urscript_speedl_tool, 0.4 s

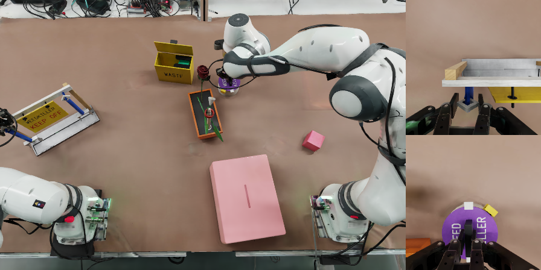R 121 971 628, 1 100 -1, 98 0 21, 12. L -731 832 320, 0 100 2, 83 -1 56, 35. Camera 1045, 0 94 34, 100 0 0

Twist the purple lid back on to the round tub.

speedl(in_tool([0.000, 0.000, 0.000, 0.00, 0.00, 0.00]), a=5) # right
rq_move(255) # right
speedl(in_tool([0.001, 0.000, 0.001, 0.00, 0.00, 0.00]), a=5) # left
rq_move(255) # left
